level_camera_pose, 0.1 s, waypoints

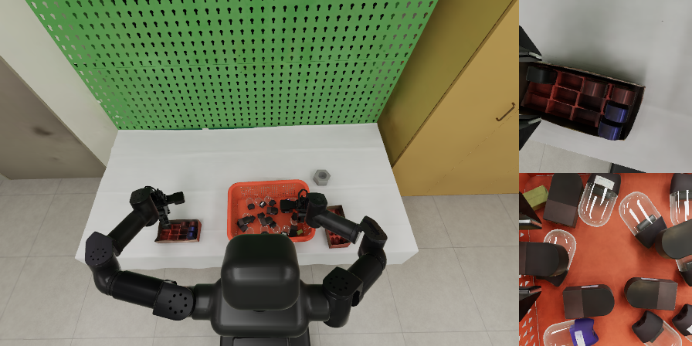R 175 1331 551, -13 99 9, 2 -9 100, 53. L -487 1227 502, 4 100 -6, 26 -7 -96, 53. Camera 1403, -2 85 53, 100 2 0
R544833388487599509502491600053 L378807375504600494526493404053

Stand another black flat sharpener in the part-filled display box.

R543835388487599509502491600053 L378807375504600495525494403055
